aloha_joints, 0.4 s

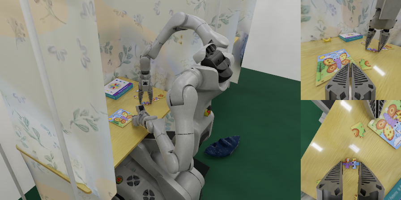R joints 33 -20 -156 -97 39 -4 37, 482 -180 18, 0 0 -100, 81 59 0, 66. L joints 112 28 22 -134 -14 36 5, 439 9 20, 75 -44 -49, -51 -86 0, 4. Camera -419 1022 1061, 48 -67 -56, -81 -58 0
[1.963, 0.486, 0.384, -2.345, -0.252, 0.636, 0.094, 0.03, 0.580, -0.356, -2.725, -1.695, 0.684, -0.076, 0.650, 0.55]

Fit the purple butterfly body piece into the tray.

[1.963, 0.486, 0.384, -2.345, -0.252, 0.636, 0.094, 0.04, 0.613, -0.364, -2.719, -1.710, 0.692, -0.073, 0.668, 0.53]
